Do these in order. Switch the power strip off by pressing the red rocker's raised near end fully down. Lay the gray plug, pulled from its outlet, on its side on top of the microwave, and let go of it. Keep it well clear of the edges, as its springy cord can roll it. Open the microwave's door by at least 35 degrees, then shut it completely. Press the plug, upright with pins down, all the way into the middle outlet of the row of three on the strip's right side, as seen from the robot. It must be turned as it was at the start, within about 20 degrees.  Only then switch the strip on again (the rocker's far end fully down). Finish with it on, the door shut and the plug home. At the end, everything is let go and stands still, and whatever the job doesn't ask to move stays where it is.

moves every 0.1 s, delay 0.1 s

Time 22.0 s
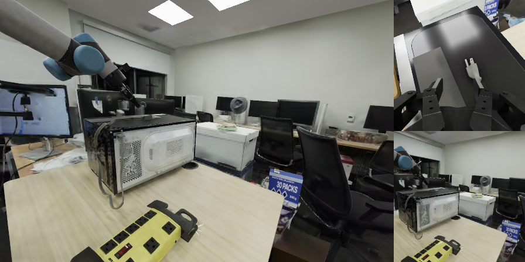C513 R430514430552579533540512409047

R459508516499531520500
R459508516499532520500
R459508516499532520500
R458509516500532520500
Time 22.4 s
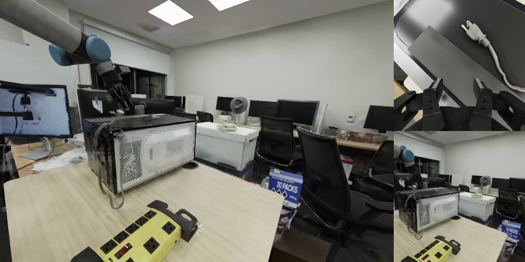C513 R415517435539591513497516401047

R459510516500531520500
R460512515499530519500
R466513513499527517500
R470514511499524515500
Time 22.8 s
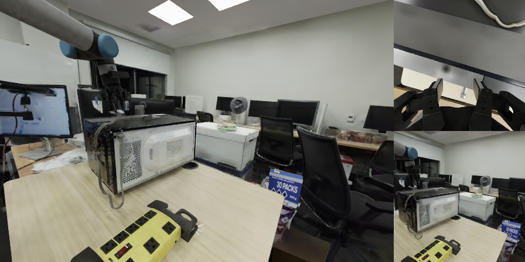C513 R401521440519598501456509410047

R478511507500517512500
R483508505500512509500
R491504503500506505500
R496502502500504502500
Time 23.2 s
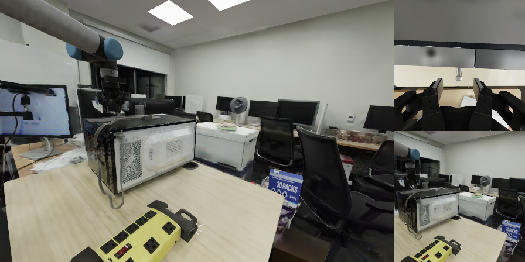C513 R393525443504600498438501422047

hold
hold
hold
hold
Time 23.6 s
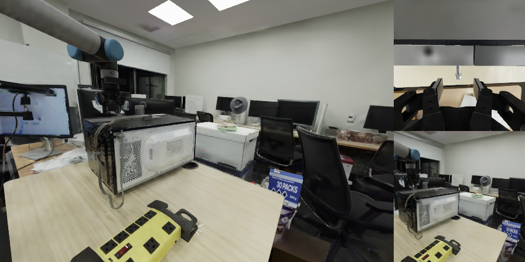C513 R393526443503600498436500423047

R499502501500500500492
R499504501500500500492
R499515501500500500492
R499524500
R499533500
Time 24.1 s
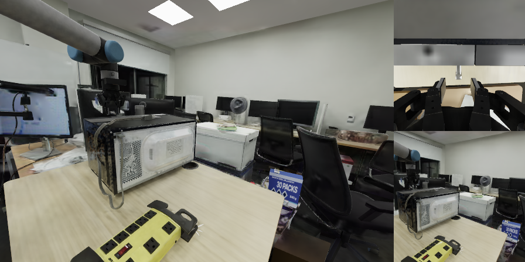C513 R393528443503600498436501423038

R499534500
R499530500
R498524500
R498515500
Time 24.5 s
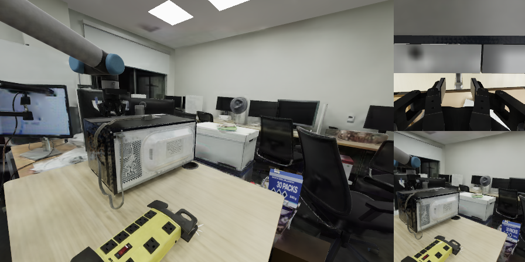C513 R393539443503600498436501423038

R498509500
R499504499
R499503499
R499503499
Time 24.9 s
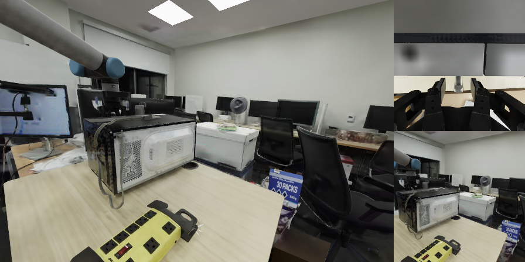C513 R392542443503600498436501423038

hold
hold
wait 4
R500500500500500500461
R500500500500500500461
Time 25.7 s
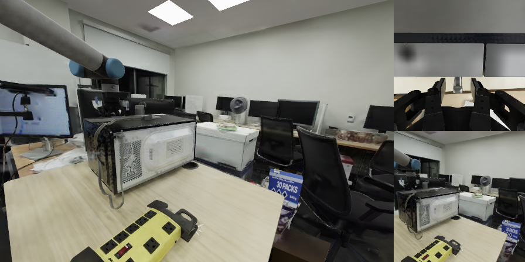C513 R392542443503600498436500423038

R500500500500500500463
R500500500500500500478
R500500500500500500486
R500500500500500500486
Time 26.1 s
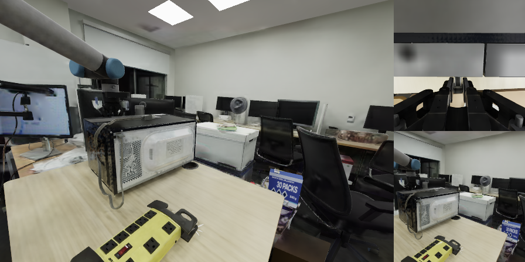C513 R392542443503600498436501423014

R500500500500500500486
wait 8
R497500503500501500490
R495500505500502500490
R492500510500505500490
R490500513500506501490
R486500519500508501490
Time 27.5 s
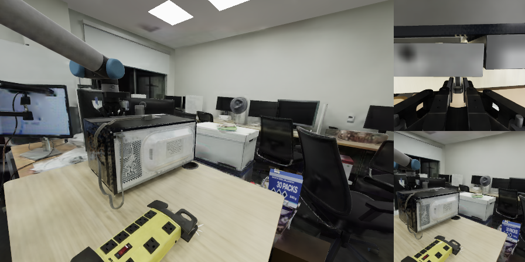C513 R391542445503600498433501426014

R485500522500509500490
R484500526500511500490
R484500526500511500490
R485500528500512500490
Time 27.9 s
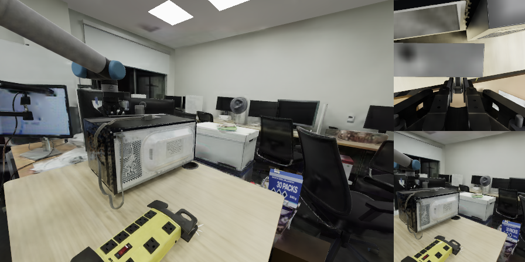C513 R385542453503600498425501434014

R486500528500512500490
R487500529500512500490
R488500529500511500490
R489500530500511500490
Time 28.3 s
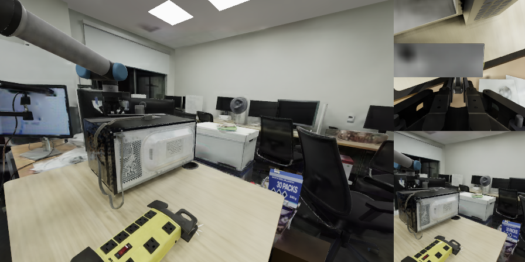C513 R381542464503600498416501446014

R490500530500512500490
R491500530500512500490
R492499531500512500490
R494499531499511501490
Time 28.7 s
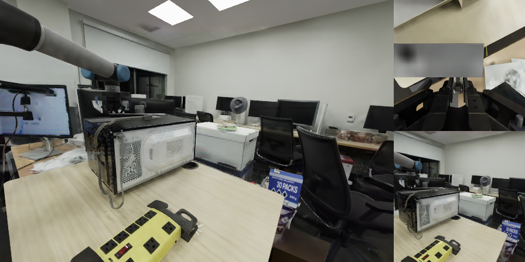C513 R377542474502600497409501459014

R495499531500511501490
R496499529500511500490
R497499527500510500490
R498499521500508500490
